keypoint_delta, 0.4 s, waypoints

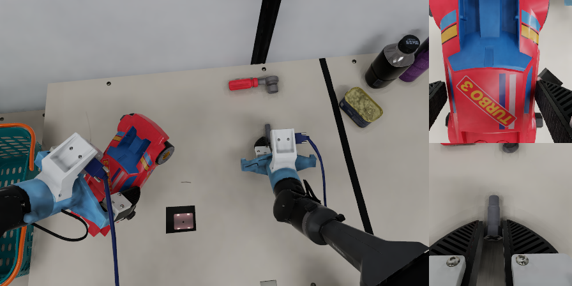R 134 706 253, -4 64 77, 100 -1 5, 20. L -196 549 132, 38 82 43, 76 -1 -65, 94. Camera 723, -1 94 33, 100 1 0

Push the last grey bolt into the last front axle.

R489437471485473513456472520 L500500500469500526531500473
